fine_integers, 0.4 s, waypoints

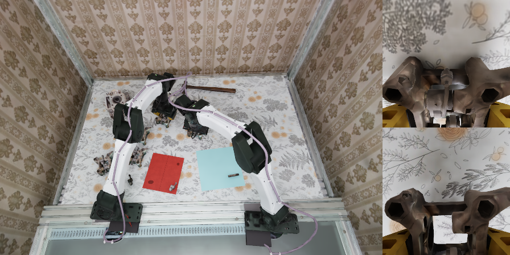R 375 3 80, 33 -2 -94, -21 -98 -5, 54. L 463 168 35, -3 2 -100, -29 -96 -1, 53. Camera -152 -30 946, 52 6 -85, 7 -100 -3
37462,305,8034,-30640,3352,-5240,5367,46270,16763,3467,-30972,4533,519,5336

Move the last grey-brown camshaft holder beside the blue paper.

32139,5222,7085,-29795,11226,-5514,1241,46564,16677,3467,-31072,4562,301,1275
